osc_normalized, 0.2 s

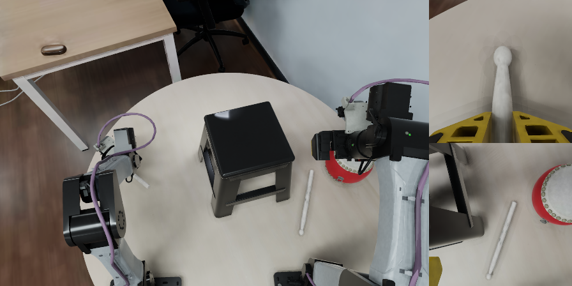R 277 -280 302, 44 -1 -90, -1 -100 0, 94. L 397 353 27, 38 47 -79, 77 -64 -1, 13. Camera -34 17 889, 50 0 -87, -4 -100 -2

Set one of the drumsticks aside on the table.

[0.000, 0.000, 0.000, 0.000, 0.000, 0.000, -1.00, -0.235, 0.045, -0.031, 0.037, -0.031, -0.131, 1.00]
